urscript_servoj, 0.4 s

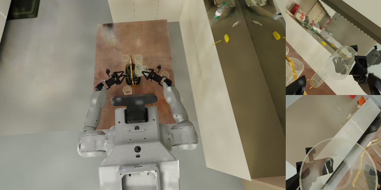R joints 3 -21 12 102 -63 -27 33, 549 -71 286, 53 83 15, 63 -28 -72, 78. L joints -2 26 -12 -99 61 24 46, 537 100 283, 43 -88 19, -73 -21 65, 89. Camera -33 -21 1410, 32 -2 -95, -7 -100 -1
servoj([0.0549, -0.3673, 0.2080, 1.7780, -1.0997, -0.4708, 0.5847]) # right
rq_move(35) # right
servoj([-0.0337, 0.4561, -0.2131, -1.7194, 1.0602, 0.4270, 0.7967]) # left
rq_move(2) # left

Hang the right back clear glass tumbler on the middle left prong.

servoj([0.1075, -0.2728, 0.2109, 1.8235, -1.1800, -0.4281, 0.6191]) # right
rq_move(73) # right
servoj([-0.1733, 0.3682, -0.1681, -1.8046, 1.1769, 0.3973, 0.7756]) # left
rq_move(0) # left
